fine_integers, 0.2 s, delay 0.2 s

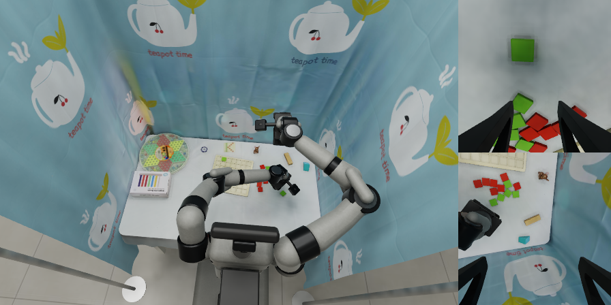R 474 -134 418, 31 0 -95, 95 2 31, 89. L 403 -189 61, -1 -2 -100, -74 67 -1, 41. Camera -185 45 1314, 52 2 -85, 8 -100 2
47437,-13364,41833,20277,20743,3221,8919,40293,-18866,6126,12626,-28627,204,4149

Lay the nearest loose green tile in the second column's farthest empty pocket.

47432,-13361,41831,20283,20746,3217,8919,38558,-22164,4701,12056,-28927,98,4252
